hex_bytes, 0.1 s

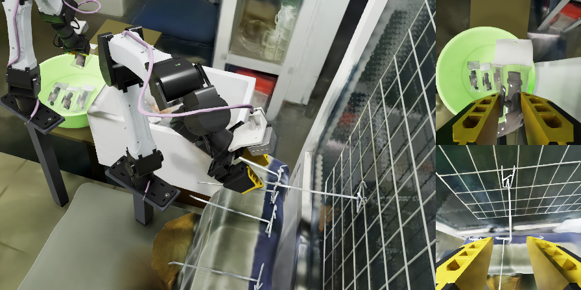R 149 595 444, 83 51 -21, -25 1 -97, 51. L -410 1002 1258, 18 92 35, 98 -14 -13, 29. Camera 1300, 9 76 64, 99 -12 0

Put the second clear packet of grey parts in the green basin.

8318108447F87FF7FC8C47C680A89D800800800CD1
